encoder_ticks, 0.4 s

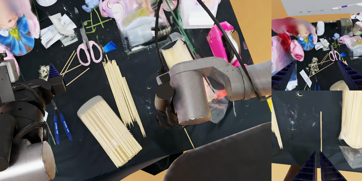R joints -50 -39 69 -110 -52 86 -15, 234 -97 34, -1 1 -100, 6 -100 -1, 12. L joints -8 8 8 -138 15 84 92, 437 216 244, 80 -13 -58, -15 -99 3, 103. Camera 155 60 1009, 20 -7 -98, -35 -94 0
1477,1608,2833,800,1453,3022,1880,12,1961,2137,2135,479,2221,3000,3092,103

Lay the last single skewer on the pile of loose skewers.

1508,1595,2829,789,1475,3016,1868,11,1961,2137,2135,479,2221,3000,3092,103
